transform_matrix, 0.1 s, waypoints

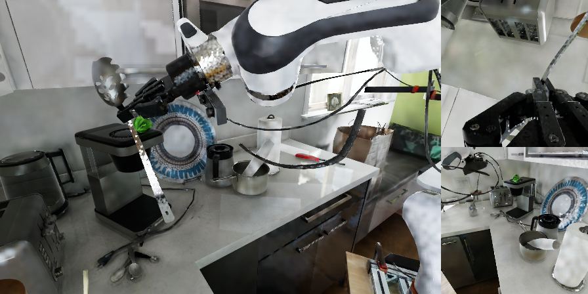R 655 234 457, 73 49 -47, -66 70 -29, 7. Camera 305 525 540, 42 -84 -35, -90 -44 -2
matrix: -0.183 -0.656 0.732 0.655 -0.521 0.696 0.494 0.234 -0.834 -0.291 -0.469 0.457; gripper: 0.007

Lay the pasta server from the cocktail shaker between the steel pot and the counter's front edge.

matrix: -0.236 -0.669 0.705 0.623 -0.667 0.639 0.383 0.185 -0.707 -0.380 -0.597 0.422; gripper: 0.000
